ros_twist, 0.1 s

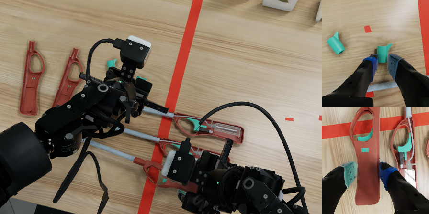R 187 -66 35, 7 50 -86, 99 -13 0, 29. L 347 65 15, 49 -10 -87, -17 -98 2, 13. Camera 58 -54 902, 28 7 -96, 24 -97 0

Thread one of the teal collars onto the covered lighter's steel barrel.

right_twist: {linear: {x: 0.000, y: 0.000, z: 0.000}, angular: {x: 0.00, y: 0.00, z: 0.00}}
right_gripper: {position: 0.018}
left_twist: {linear: {x: -0.042, y: 0.012, z: 0.137}, angular: {x: 0.01, y: 0.03, z: -0.44}}
left_gripper: {position: 0.000}
